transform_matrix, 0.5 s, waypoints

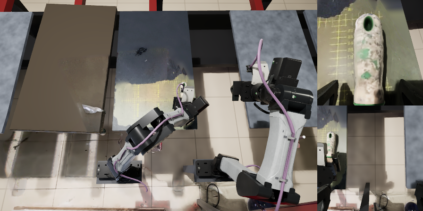R 275 -276 315, 49 0 -87, 0 -100 0, 90. L 349 -94 22, 71 -2 -71, -7 -100 -4, 68. Camera 5 59 940, 32 -2 -95, -2 -100 2
right matrix: 0.872 0.002 0.489 0.275 0.003 -1.000 -0.001 -0.276 0.489 0.002 -0.872 0.315; gripper: 0.090
left matrix: 0.704 -0.070 0.707 0.349 -0.077 -0.997 -0.023 -0.094 0.706 -0.039 -0.707 0.022; gripper: 0.068

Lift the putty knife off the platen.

left matrix: 0.712 -0.074 0.698 0.353 -0.063 -0.997 -0.042 -0.095 0.699 -0.014 -0.715 0.021
